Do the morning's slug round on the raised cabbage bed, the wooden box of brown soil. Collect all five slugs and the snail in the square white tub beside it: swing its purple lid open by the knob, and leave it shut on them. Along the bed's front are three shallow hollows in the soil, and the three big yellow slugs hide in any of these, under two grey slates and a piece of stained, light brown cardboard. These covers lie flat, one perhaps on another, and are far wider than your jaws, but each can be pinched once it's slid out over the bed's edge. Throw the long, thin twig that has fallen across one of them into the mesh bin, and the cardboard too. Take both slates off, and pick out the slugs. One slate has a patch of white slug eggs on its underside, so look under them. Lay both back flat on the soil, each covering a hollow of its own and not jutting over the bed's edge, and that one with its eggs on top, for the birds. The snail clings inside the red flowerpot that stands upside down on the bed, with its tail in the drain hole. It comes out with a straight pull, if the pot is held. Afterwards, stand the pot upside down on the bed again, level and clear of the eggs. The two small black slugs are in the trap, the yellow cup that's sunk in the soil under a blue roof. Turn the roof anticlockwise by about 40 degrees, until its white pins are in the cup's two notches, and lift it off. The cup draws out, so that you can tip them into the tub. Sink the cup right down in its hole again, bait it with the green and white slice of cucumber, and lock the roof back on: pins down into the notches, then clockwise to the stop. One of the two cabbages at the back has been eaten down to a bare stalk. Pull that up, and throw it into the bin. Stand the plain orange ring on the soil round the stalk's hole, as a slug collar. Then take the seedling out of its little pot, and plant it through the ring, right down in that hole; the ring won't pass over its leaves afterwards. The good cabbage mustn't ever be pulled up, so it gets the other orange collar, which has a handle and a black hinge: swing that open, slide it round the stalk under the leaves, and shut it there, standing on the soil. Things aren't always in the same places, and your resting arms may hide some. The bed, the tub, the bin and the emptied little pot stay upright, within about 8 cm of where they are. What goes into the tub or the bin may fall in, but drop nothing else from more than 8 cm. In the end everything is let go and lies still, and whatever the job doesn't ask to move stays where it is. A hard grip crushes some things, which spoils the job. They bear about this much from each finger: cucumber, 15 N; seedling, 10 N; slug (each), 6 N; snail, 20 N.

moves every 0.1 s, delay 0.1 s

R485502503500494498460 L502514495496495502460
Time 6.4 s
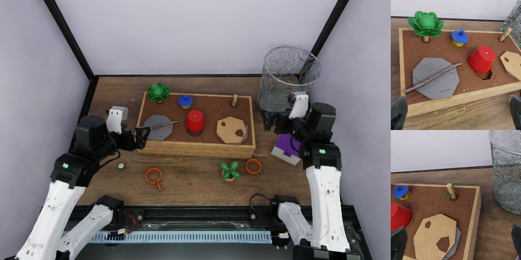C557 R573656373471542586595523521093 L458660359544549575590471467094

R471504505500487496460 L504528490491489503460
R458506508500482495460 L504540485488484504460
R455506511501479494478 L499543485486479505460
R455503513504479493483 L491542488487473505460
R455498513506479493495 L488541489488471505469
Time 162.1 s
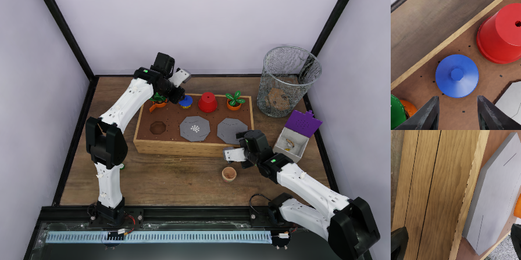C557 R552707367479569569479428566092 L491685413539583540573499431034

R500520501 L512525514
R498517500 L515530517
R496511500 L512526515
R498515495 L512520512
R499515488 L510512507
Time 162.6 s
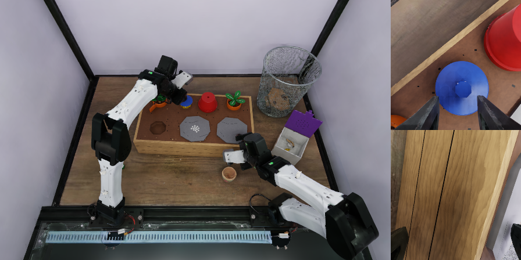C557 R552712368479567571481426564092 L492692418538584539572499431034

R499514481496500499500 L508508504
R499515473494500498500 L507507502
R500515469493500499500 L505507501
R501516468493500499500 L504508500
R503516469493501499500 L501509500
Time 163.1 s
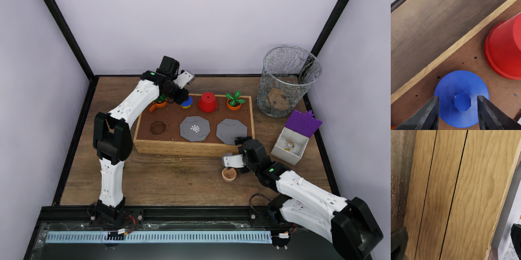C557 R550712364477564573481423561092 L495693419540582541572500431034

R503516469492502498500 L499507500499498501467
R504517469492502498500 L497504501500499501467
R505516476492502497500 L498501500500499501482
R507516483493503497500 L498501499500500501487
R507505489494504497500 L498501499500500501487
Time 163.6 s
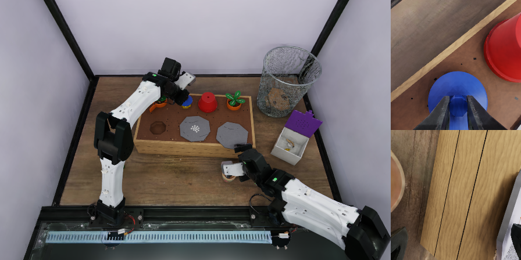C557 R549712356475564573481423561092 L495695419539582541573499431015

R506492492496504497500 L498501499500500501487
R502489496503507499500 L498502499500494501490
R498486502510510501500 L499503499500488501490
R493485508517512504500 L498503499499483501490
R494485514521515506500 L498504499499480501490
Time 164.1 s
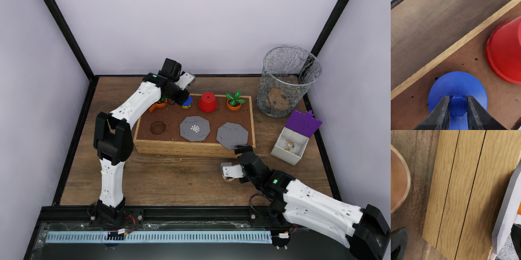C557 R549710355479562576481421559092 L495694419537582543576499435015

R495485517523517507460 L498504499499479500490
R494481519525518508460 L497503499499478500490
R492478519527518510460 L497504499498477500490
R492481517527517511460 L496504499498477500490
R495483513521513510460 L496504499498477500490
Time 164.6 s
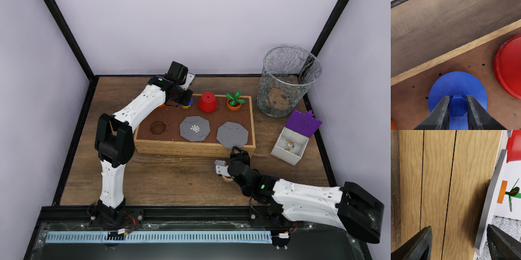C557 R546708360491539591490408538040 L495694419526582551589500455015

R498489506513508508470 L496504500498477500490
R501498500504503503488 L496504500498477500490
R500503497500499499493 L497504500498477500490
R500505497499499497494 L497504500497477500490
R500506497499499496494 L497504499497477500490
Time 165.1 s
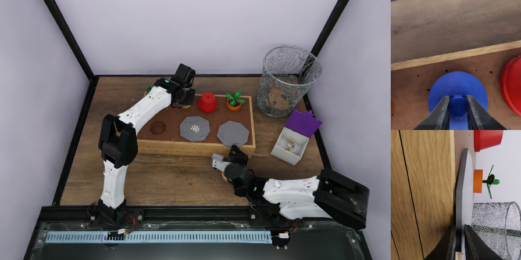C557 R545703363497524597503403524007 L495694419513581557598499479015

R500506497498499497494 L497504499497483500490
R500506498498499497494 L497503499498489500490
R500506498498499497494 L497504499498494501490
R500506498498499497494 L498504499498496501490
R500494498498499497494 L498503499498498501490
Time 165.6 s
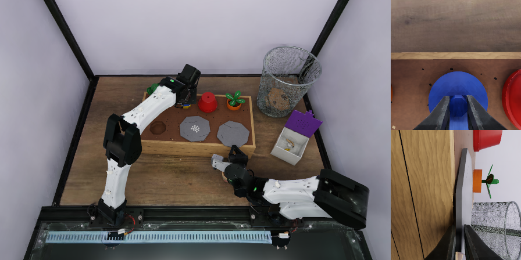C557 R545703363497524597503403524007 L495694419505582558600498494015

R500482499498499497494 L498504499498498501490
R500470499498499497494 L498499499
R499462500 L498494499
R498457501 L498490499
R497453502 L498485498
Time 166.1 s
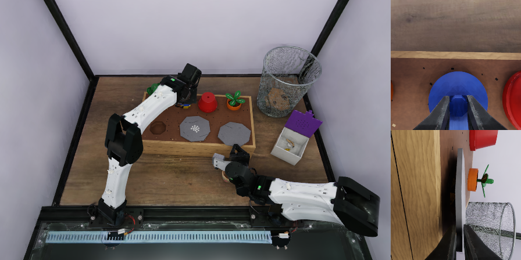C557 R546698362498527596497404527006 L495695420503583556600499496015

R497451502502500503496 L498481498
R497448503502500505496 L499477499
R488449505503499506496 L497464500
R479451507503498506496 L495454500
R468459509504496507496 L485449499504501499490
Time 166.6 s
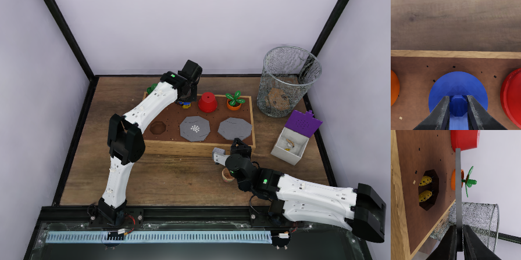C557 R544685362497529596494404528005 L495690419502584554600500497015

R459465510504495507496 L475451497504501500490
R454470511504493508496 L464458494503501501490
R451465513505493511496 L457451495505502500490
R450458514506493514496 L455441495508503498490
R449453514507493516496 L457436493510504497490
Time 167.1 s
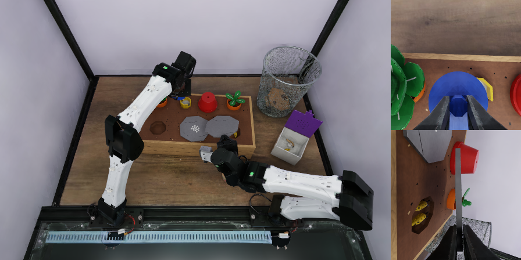C557 R531684364491533594484406532005 L486682419499585553600502499015

R447455514507493515496 L458443490510505497490
R448457513507493515496 L458453490508505498490
R447458513506493515496 L457464492507506499490
R448457513506493515496 L457466496509506498490
R447461514506492515496 L457471496510506498490
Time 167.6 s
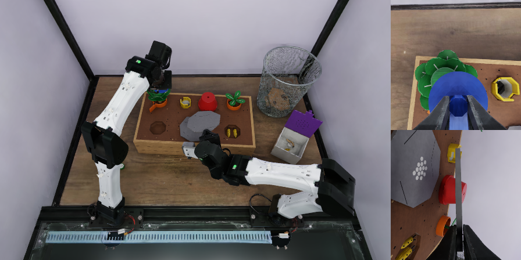C557 R514680368482534592482406531005 L469670417499582557600502500015

R447466514506492515496 L458471496511506498490
R447471513506492515496 L459470498513507497490
R447472513506492515496 L460470500514507497490
R446470513507492516496 L460472501514507498490
R445467514507492516496 L461472501514508498490
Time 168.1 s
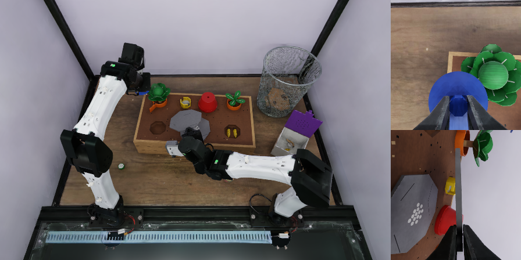C557 R498683371473535590479407530005 L450670415498582558600501501015

R458463511507494517496 L476472502513508498490
R461462510507495517496 L479473501513508499490
R464462510506495516496 L482473501513508499490
R462462511506496516496 L481475500512508499490
R469463509506497516496 L484473501512506499490
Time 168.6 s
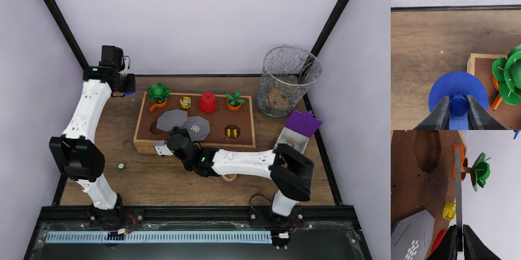C557 R485685373466535587477407529005 L437670414500580560600500500015

R474465508506497515496 L486472501512506500490
R477463508506497515496 L491473500512507500490
R475461509507498516496 L492474499511507500490
R476461509507498516496 L491474500511506500490
R478461509506499516496 L490474500511505500490
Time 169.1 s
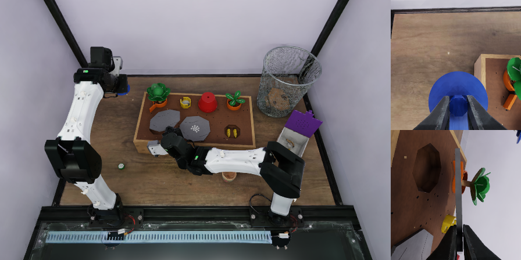C557 R479687374463536586476407529005 L431670414501579562600500499015

R479461508506498515496 L493474500511505500490
R479459508506498516496 L494474499511505500490
R480461508506499515496 L493474500511505500490
R482461508506499515496 L496474500511505500490
R485461508506500515496 L498474500511505500490
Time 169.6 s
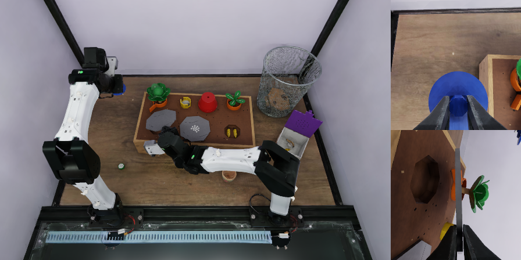C557 R476687375460536585476407528005 L427670414501578562600500499015

R487460507506500515496 L501475500511505500490
R488459507506500515496 L502474500511505500490
R488459507506500515496 L502474500511505500490
R489459507506501515496 L501473500510505500490
R490462507506501514496 L501476500509504500490
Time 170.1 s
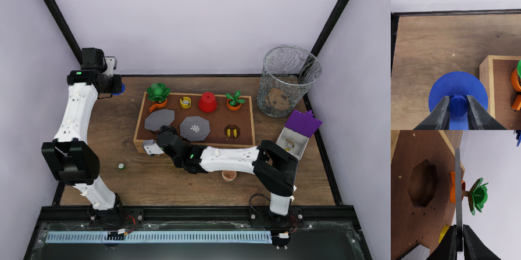C557 R474686375459535584478407528005 L427668414502577564600499498015

R494471505505501512496 L501483501507503500490
R497482504504501508496 L501492502503502500490
R500489503502501505496 L501501502
R501494502 L500505501
R502497501 L499506501
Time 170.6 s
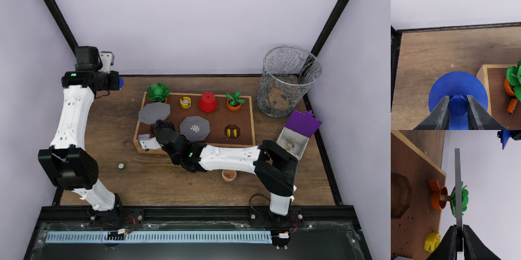C557 R471678376456526586488404523005 L427662414505571570600500494015

R503498501 L499506501
R503499501 L499505501
R503499501 L499505501
R503499501 L499505501
R502499501 L500504500
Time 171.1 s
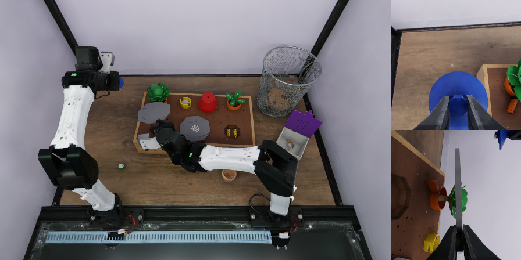C557 R471678376456526586488403523005 L427662414505571570600500494015

R502499500 L500501499
hold
hold
hold
L500498500
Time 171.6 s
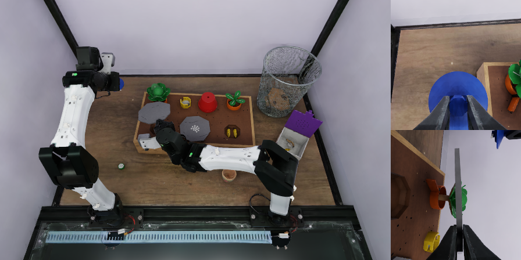C557 R471678376456526586489403523005 L427664414505572569600500494015

L500497501
L500497501
L499497501
L500499500
hold
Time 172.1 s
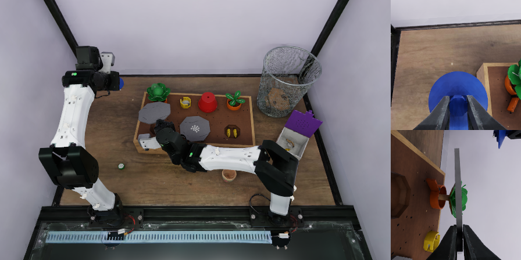C557 R471678376456526586488403523005 L427663414505572569600500494015

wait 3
R501512499
R502524497
R502535495
R503543495
R500543495
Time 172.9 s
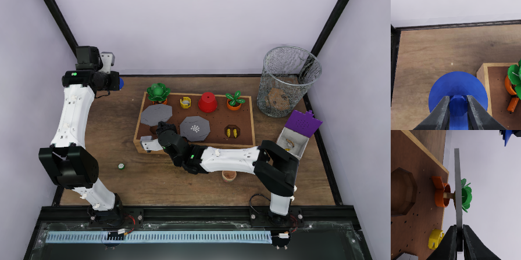C557 R473681376457526586488403523005 L427663414505572569600500494015

R497546495
R495543495
R495538495
R495526495
R495519495
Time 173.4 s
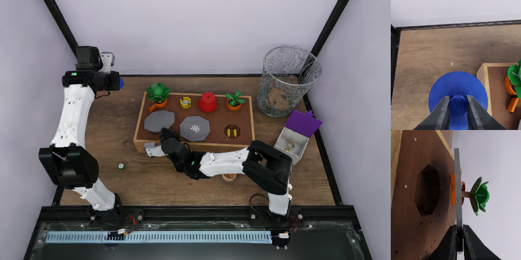C557 R474692376457526587488403523005 L427663414505572569600499494015

R496517495500499501526
R496519495499499499526
R497521495499499498522
R497523494498499497500
R497522495498499497500
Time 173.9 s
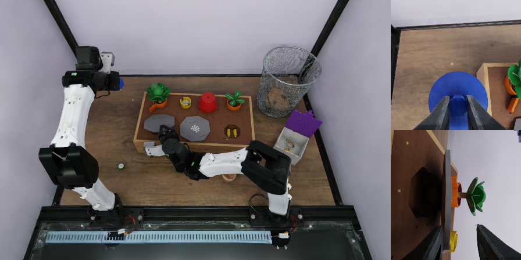C557 R474691376457523587491403521030 L427663414505572569600499494015

R499517496498499498500
R500507499
hold
R499497501
R499500501494500497500
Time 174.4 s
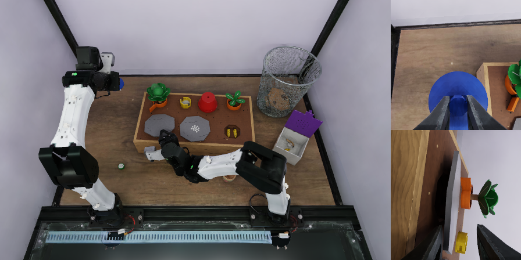C557 R473697374457526586489403523030 L427663414505572569600499494015

R498503502487499493500
R498504503481499490500
R498503504477499489500
R501505503475499487500
R506510502473499485500
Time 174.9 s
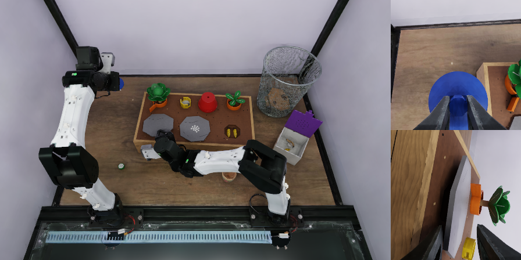C557 R470697374458541581483409537030 L427663414505572569600499494015

R508512499479499487500
R510517496485499489500
R514522489490499490500
R515518485493499492500
R515511483495499495500
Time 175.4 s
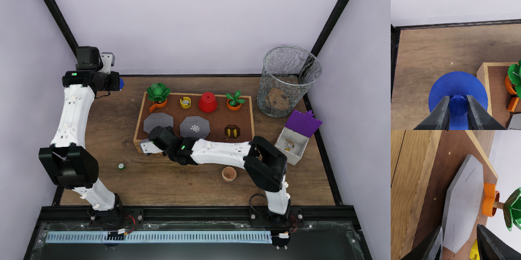C557 R471698375462557573476418552030 L427663414505572569600499494015

R516508478496499496500
R515488475497499497500
R515473472498499498500
R519464478496503500500
R525459485495507502500
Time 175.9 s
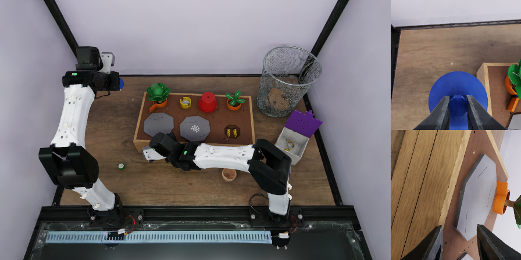C557 R474698368463561570474420555030 L427663414505572569600499494015

R533468495492514506500
R537478501490518508500
R542488504488521510500
R544494506487522510500
R547497507486523511500
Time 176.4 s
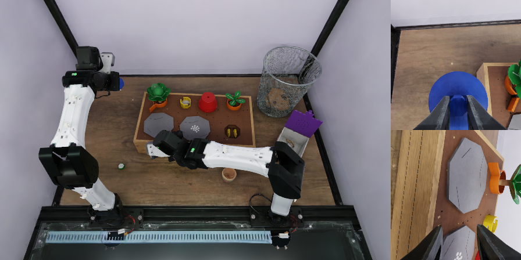C557 R482690365467563570491424564030 L427663414505572569600499494015

R547500505486523511500
R546502502485523511500
R544503501485522511500
R544503500485522511500
R544503500486523511500
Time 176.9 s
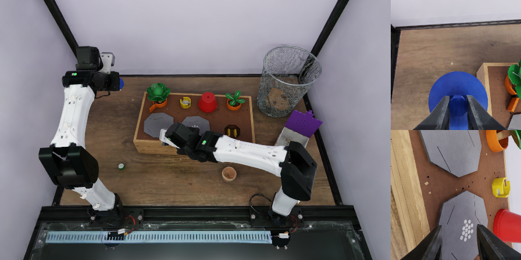C557 R495690369476568569522435572030 L427663414505572569600499494015

R544503499486523511500
R544503499486523512500
R544504499486523511500
R544504498486523511500
R542503497487523511500
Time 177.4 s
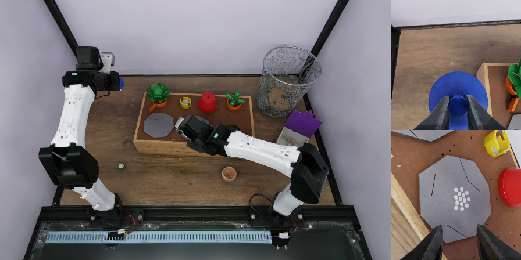C557 R508690372484574565552450569030 L427663414505572569600499494015

R543504496487523511500
R543504496487523511500
R543504496487523511500
R542504496487523511500
R541505495487523510500
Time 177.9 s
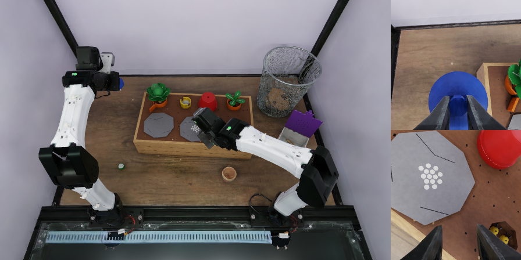C557 R521690374490579561577468555030 L427663414505572569600499494015

R541506494487523510500
R540506493487523510500
R541506493487523510500
R540505493488523510500
R538505492488523509500
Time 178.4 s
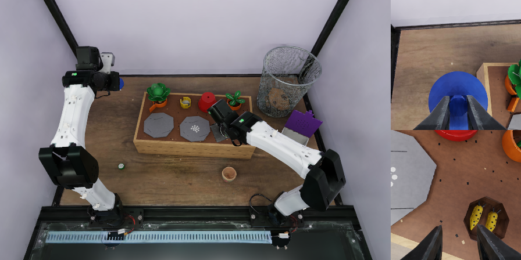C557 R534691377495583555594485531030 L427663414505572569600499494015

R535505491489521508500
R528505489489516507500
R522507491491512505500
R517508491493508503500
R514510492494506502500
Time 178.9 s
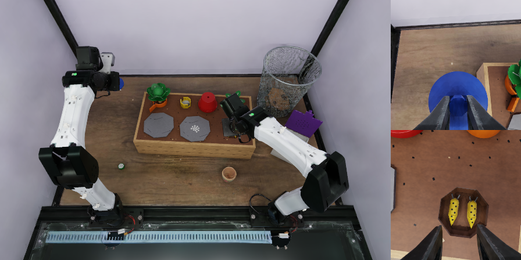C557 R543692378498587549600497509030 L427663414505572569600499494015

R513510493494504501500
R511509495495504501500
R510508497496504502500
R509509498496503502500
R508508497496502501500
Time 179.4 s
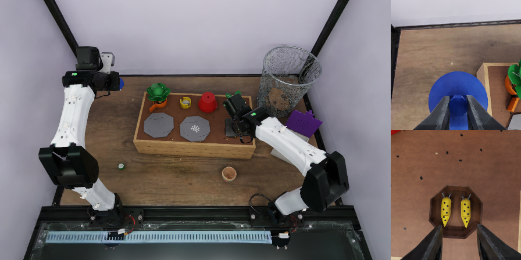C557 R546695378499588547600499503030 L427663414505572569600499494015

R507505496496501500500
R505505495496500500500
R505505494496500499500
R505505494496500499500
R505505494496500499500
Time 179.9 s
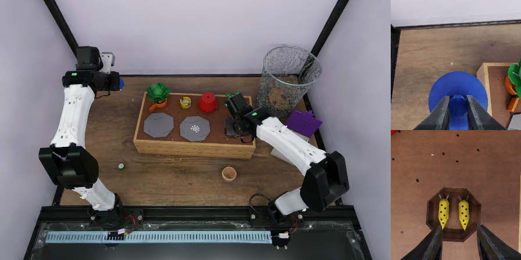C557 R546695379499588547600501501030 L427663414505572569600499494015

R505505494496500499500
R504504494496500499500
R503504494497500498500
R502502496
R501501498
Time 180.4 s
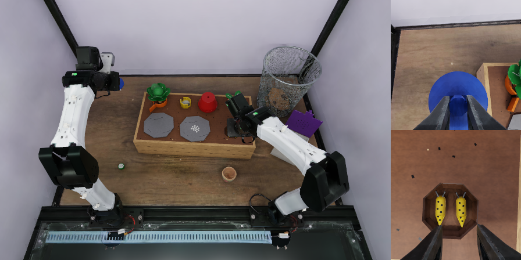C557 R548696378499590545600501501030 L427663414505572569600499494015

hold
hold
hold
hold
hold
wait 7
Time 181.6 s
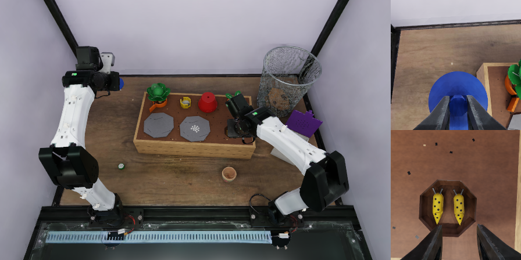C557 R548697377500590543600500501030 L427663414505572569600499494015

R500503510505498503493
R500506519509496505493
R498511520508495505495
R496509518507494504500
R491505514505494504500
